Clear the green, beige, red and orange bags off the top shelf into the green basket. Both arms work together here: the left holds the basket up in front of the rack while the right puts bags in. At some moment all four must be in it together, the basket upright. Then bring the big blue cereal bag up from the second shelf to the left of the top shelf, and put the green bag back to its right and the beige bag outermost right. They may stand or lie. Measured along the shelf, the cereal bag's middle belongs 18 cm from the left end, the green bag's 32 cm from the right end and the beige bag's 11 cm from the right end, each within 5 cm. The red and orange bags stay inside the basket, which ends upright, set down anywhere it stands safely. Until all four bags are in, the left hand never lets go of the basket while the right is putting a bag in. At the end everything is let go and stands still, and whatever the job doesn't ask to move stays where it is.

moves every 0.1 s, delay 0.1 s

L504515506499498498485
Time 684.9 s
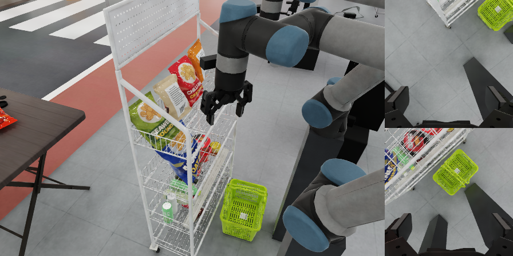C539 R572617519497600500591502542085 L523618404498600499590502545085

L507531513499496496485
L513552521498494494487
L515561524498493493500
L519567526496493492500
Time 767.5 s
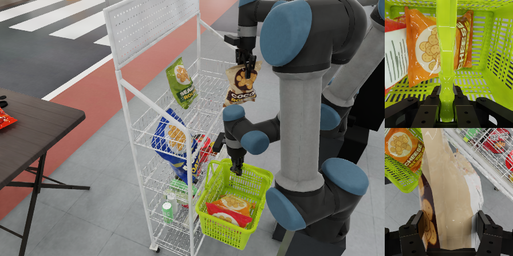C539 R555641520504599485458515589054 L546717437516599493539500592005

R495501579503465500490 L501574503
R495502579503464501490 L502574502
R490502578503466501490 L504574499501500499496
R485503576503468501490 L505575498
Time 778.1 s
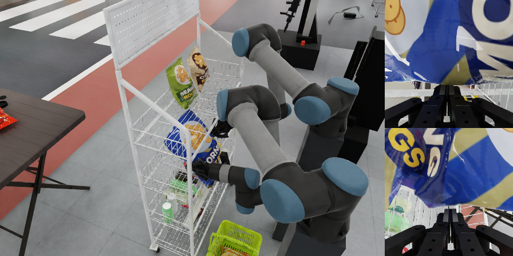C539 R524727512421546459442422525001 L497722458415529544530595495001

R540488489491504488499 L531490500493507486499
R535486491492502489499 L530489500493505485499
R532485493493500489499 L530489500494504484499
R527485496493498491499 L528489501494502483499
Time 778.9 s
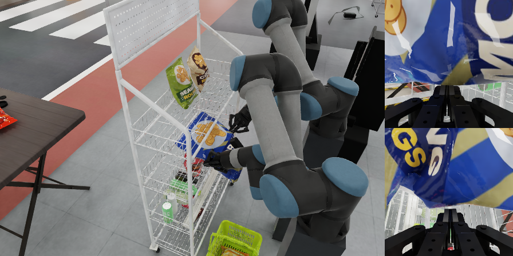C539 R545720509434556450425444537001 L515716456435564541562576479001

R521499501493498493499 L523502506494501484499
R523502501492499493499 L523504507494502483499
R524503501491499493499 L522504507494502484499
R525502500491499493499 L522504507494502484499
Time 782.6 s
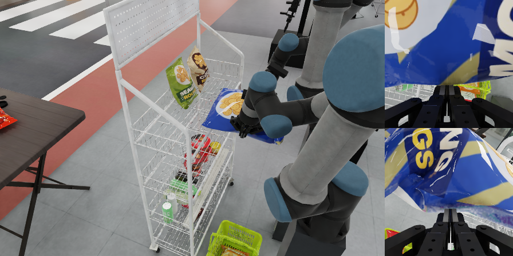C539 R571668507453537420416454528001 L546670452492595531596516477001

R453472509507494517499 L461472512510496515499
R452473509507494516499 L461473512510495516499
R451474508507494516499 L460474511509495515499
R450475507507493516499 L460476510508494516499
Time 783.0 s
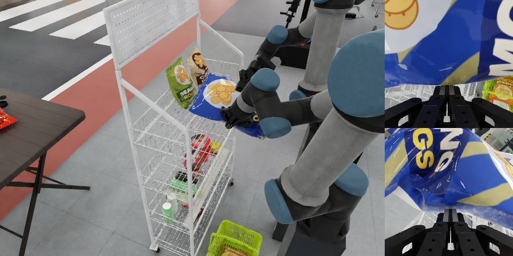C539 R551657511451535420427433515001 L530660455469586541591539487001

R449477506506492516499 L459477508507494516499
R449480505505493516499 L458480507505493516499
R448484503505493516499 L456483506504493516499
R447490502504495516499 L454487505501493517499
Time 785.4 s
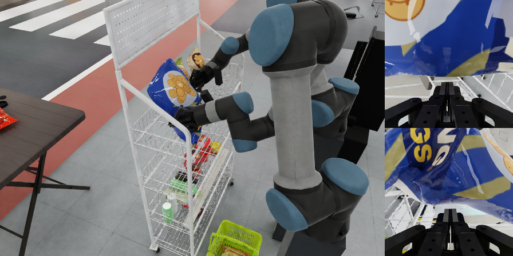C539 R494661518441513420482402498001 L479660454415548522550587505001

R527500495 L524488495
R545500492500503499540 L539479491500501500540
R552499491500505500540 L546475489500501500540
R555499490500507500540 L548474488500500500540
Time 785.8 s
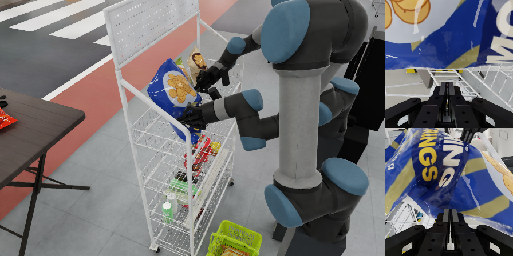C539 R505662516439513421481402499008 L489655452415548522550587504009

R551498491501507501540 L545475489500500500540
R540499493501507501540 L534480492500500500540
R531499495501505500540 L526485494500500500540
R515499498500503500535 L513493497500500500531
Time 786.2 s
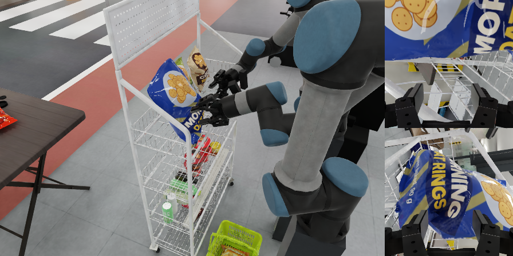C539 R522662512433513427481402500056 L504646448415548522550587504061

R506499500500501500523 L506498499500500500518
R500499501500500501511 L501501500500500500505
hold
hold
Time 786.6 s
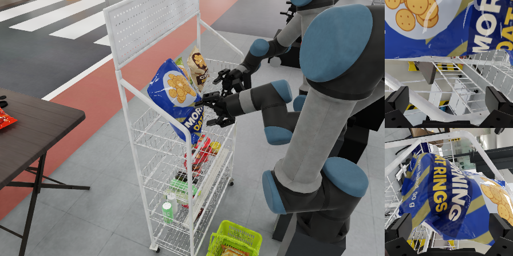C539 R525661512432512428482402500085 L506645447415548522550587504085

hold
hold
hold
hold
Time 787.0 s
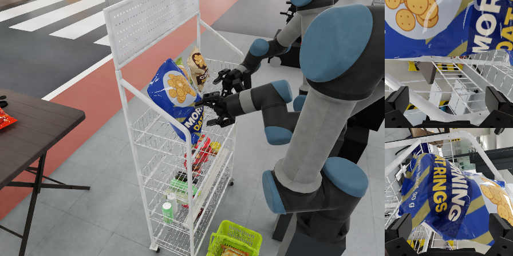C539 R525661512432512428482402500085 L506645447415548522550587504085

hold
hold
hold
hold
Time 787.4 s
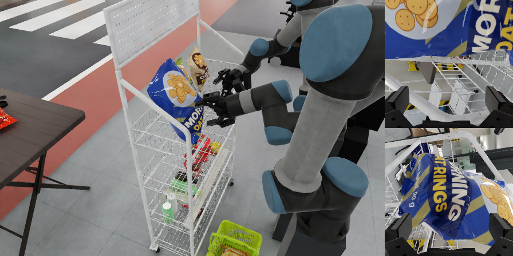C539 R525661512432512428482402500085 L506645447415548522550587504085

hold
hold
hold
hold
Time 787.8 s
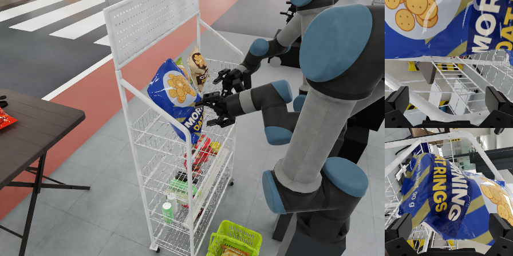C539 R525661512432512428482402500085 L506645447415548522550587504085

done
